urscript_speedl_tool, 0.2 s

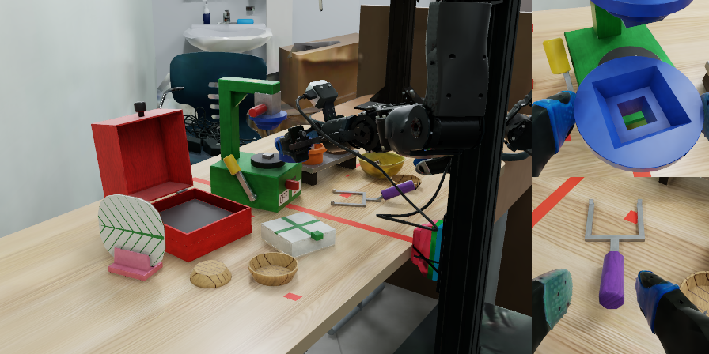R 296 389 1122, -91 39 14, 15 1 99, 38. L 52 329 1091, -64 31 70, 74 -1 68, 74. Camera 470, 0 34 94, 100 1 0

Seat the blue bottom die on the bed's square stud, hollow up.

speedl(in_tool([0.000, 0.000, 0.000, 0.00, 0.00, 0.00]), a=5) # right
rq_move(152) # right
speedl(in_tool([0.003, 0.000, 0.006, 0.00, 0.00, 0.00]), a=5) # left
rq_move(166) # left
